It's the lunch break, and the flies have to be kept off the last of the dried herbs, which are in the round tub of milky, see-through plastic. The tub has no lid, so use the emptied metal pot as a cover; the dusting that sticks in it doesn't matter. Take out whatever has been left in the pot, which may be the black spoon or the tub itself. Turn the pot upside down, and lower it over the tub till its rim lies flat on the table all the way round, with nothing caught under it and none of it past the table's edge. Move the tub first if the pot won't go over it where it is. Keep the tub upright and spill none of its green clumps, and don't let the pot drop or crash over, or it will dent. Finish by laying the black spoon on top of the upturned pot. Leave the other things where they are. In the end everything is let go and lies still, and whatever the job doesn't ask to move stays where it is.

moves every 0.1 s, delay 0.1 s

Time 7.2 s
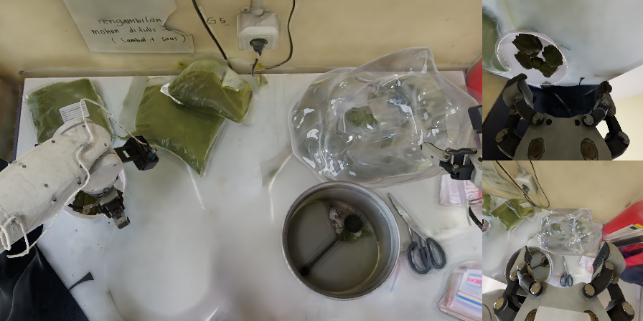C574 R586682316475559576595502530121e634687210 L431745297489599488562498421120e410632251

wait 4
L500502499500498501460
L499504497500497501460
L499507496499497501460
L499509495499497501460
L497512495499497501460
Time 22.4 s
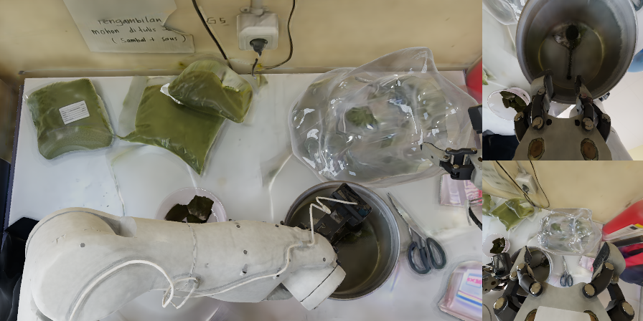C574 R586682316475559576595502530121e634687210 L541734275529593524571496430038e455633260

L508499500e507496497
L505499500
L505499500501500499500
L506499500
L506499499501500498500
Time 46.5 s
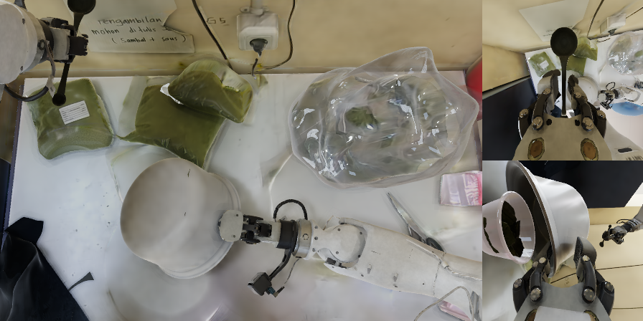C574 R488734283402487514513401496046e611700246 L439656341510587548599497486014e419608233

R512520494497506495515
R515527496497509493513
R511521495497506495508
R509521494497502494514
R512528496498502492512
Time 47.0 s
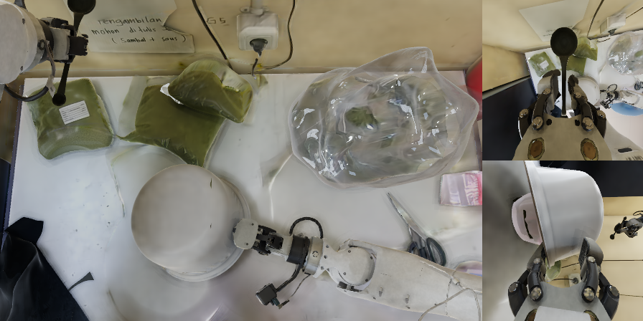C574 R495746281404498527502400500068e615700240 L439656341510587548599497486014e419608233

R510521497498502495508
R506514498499501496516
R505515499499500495514
R505514499499500496519
R503510500499500497512
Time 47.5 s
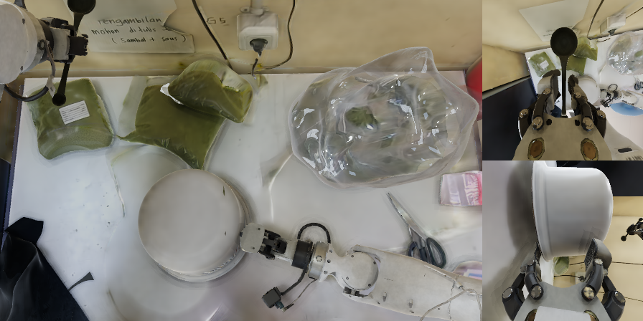C574 R498754280404506528494400502091e616700239 L439656341510587548599497486014e419608233

R504506498499500499507
R507502497
R509501498
R509500498
R512489495500500498500
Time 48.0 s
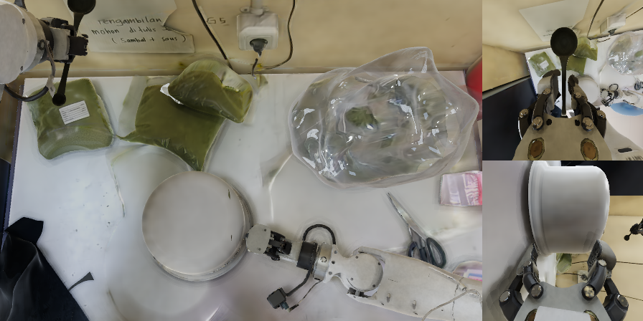C574 R501757280404508528492400503100e618699237 L439656341510587548599497486014e419608233

R516479494499500497500
R518469495499500494500
R518464495498500492500
R518455495498500490500
R518451496498500488500
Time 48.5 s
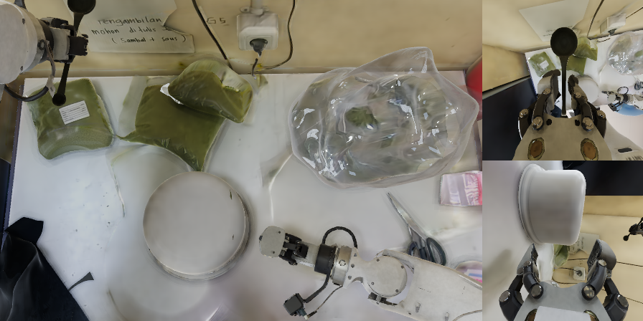C574 R510745277406520528481402507100e627689230 L439656341510587548599497486014e419608233

R510466499500500494500
R502485501
hold
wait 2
L500504501500501501490e499500500
L500516502501504504490e498502502
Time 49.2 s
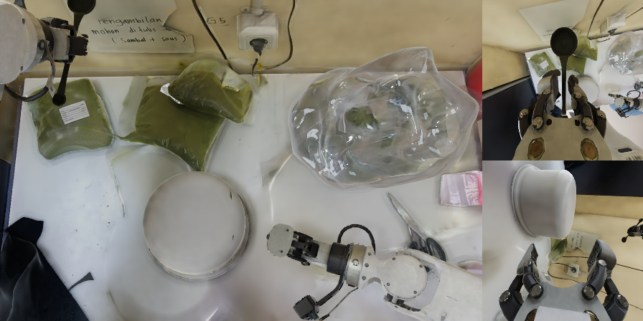C574 R513734276408528528473404508100e632681222 L439657341509587549599498485014e419608234

L501534503501510509490e497504503
L505551500500515512490e496506505
L511564496500520512490e494507506
L520573487499526511490e493509507
L530579474497530509490e492510507
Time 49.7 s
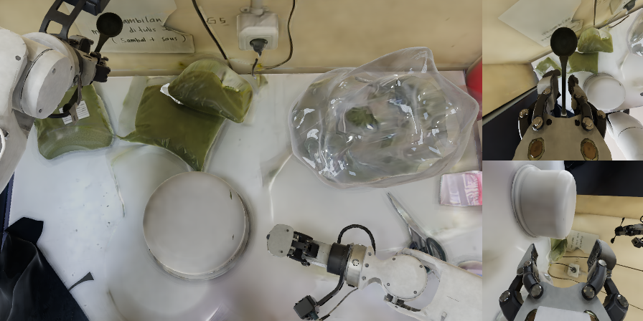C574 R513734276408528528473404508100e632681222 L442678342507586550590516460014e417610235

L541582459495534505490e492510508
L549580443493536501490e493510508
L551574429491535498490e493510507
L549564419489533495490e493510507
L544551415488529493490e493509506
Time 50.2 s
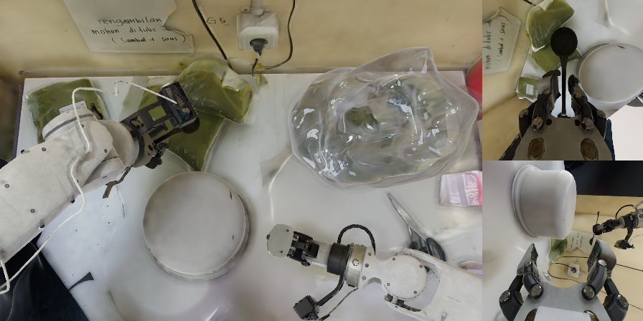C574 R513734276408528528473404508100e632681222 L465715316530590532548515414014e414615239

L535537421488524492490e495508504
L525524437490518493490e496506503
L513513461494510496490e497504502
L505505484497504499490e499501501
L501502496
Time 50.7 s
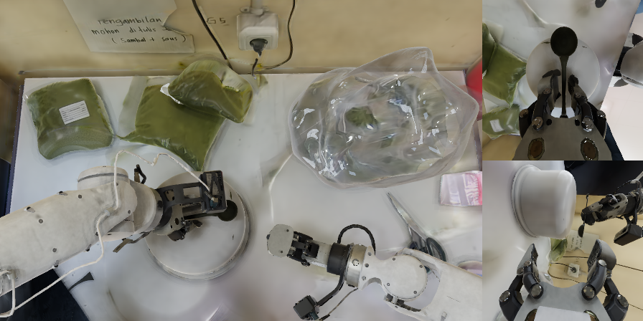C574 R513734276408528528473404508100e632681222 L479729286546589506517497402014e412618240

hold
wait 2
L500506500
L500512500
L500515500
L500511500
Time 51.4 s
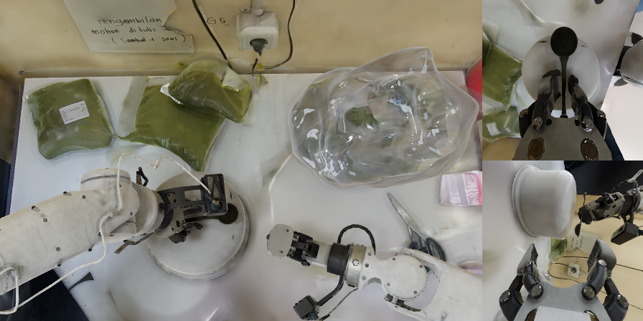C574 R513734276408528528473404508100e632681222 L479732285546589505517497401014e412619242

L499510500
L499511500
L499509500
L499506500
L499503501501500500521
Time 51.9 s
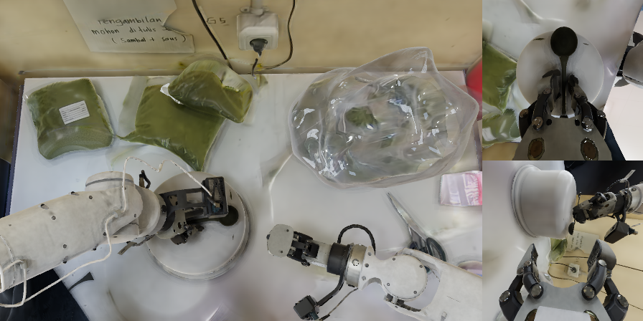C574 R513734276408528528473404508100e632681222 L479737285546589505517496401014e412622245

L499502500501500500521
L499501499500500500516
hold
hold
hold
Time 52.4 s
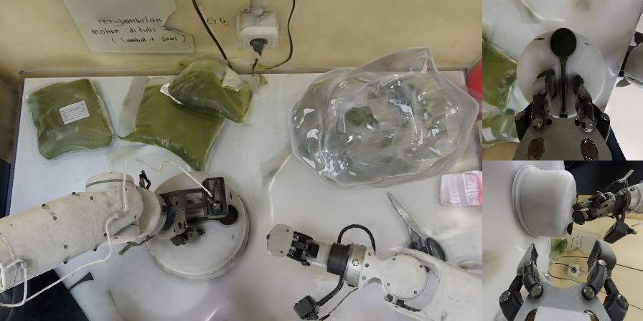C574 R513734276408528528473404508100e632681222 L479737285546589505517497401033e412621244

hold
L499489499
L499477500
L498462502
L497455502
L496450502
L495448502
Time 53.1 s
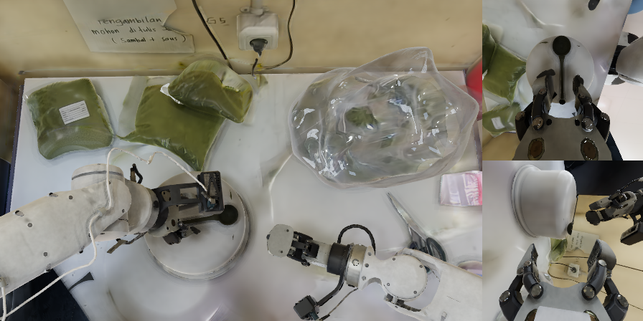C574 R513734276408528528473404508100e632681222 L478722284546589504517496401033e410615237

L497468503
L499489504
hold
hold
hold
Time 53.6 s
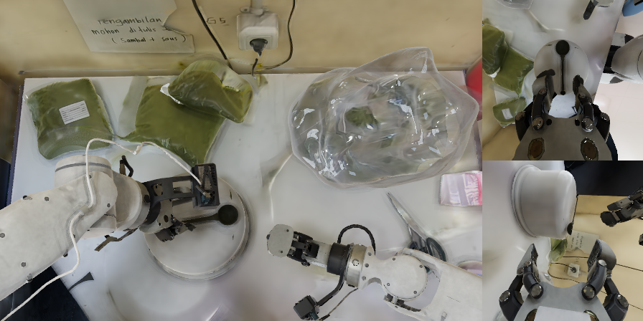C574 R513734276408528528473404508100e632681222 L477712285546589505516497401033e409611230

hold
hold
hold
hold
hold
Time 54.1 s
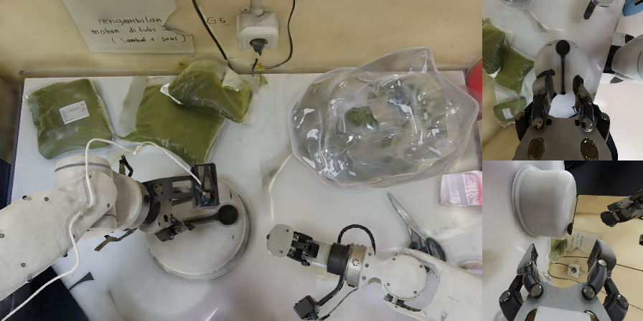C574 R513734276408528528473404508100e632681222 L477712285546589505517497401033e409611229

hold
hold
hold
hold
hold
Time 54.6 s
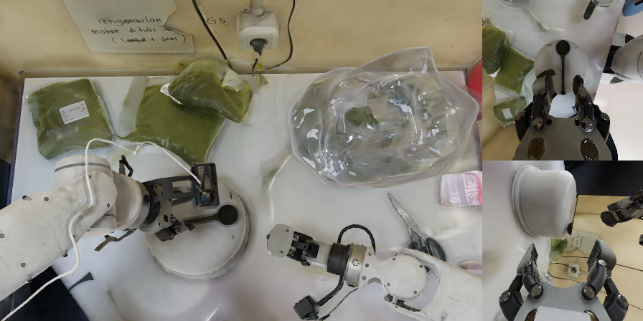C574 R513734276408528528473404508100e632681222 L477712285546589505517497401033e409611229

done
